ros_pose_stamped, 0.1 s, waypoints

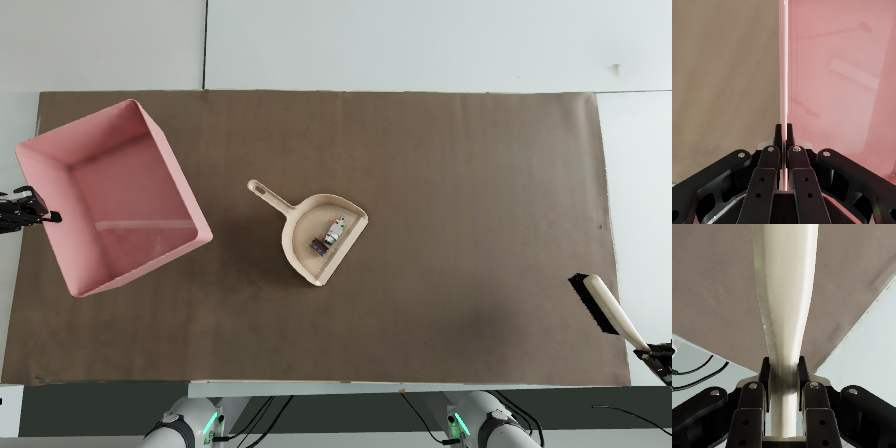R 254 -652 143, -16 -7 -98, 50 -87 -2, 21. L 533 529 234, 2 -10 -99, 48 -87 10, 5. Camera 456 -1 756, 12 0 -99, -1 -100 0
right_pose: {position: {x: 0.2536, y: -0.6518, z: 0.1433}, orientation: {x: 0.962, y: 0.259, z: -0.087, w: 0.012}}
right_gripper: {position: 0.0209}
left_pose: {position: {x: 0.5328, y: 0.5294, z: 0.2337}, orientation: {x: 0.968, y: 0.245, z: -0.004, w: 0.051}}
left_gripper: {position: 0.0052}

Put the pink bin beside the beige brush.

right_pose: {position: {x: 0.2538, y: -0.6520, z: 0.1433}, orientation: {x: 0.962, y: 0.259, z: -0.086, w: 0.012}}
right_gripper: {position: 0.0001}
left_pose: {position: {x: 0.5102, y: 0.4462, z: 0.2405}, orientation: {x: 0.970, y: 0.237, z: 0.013, w: 0.058}}
left_gripper: {position: 0.0000}
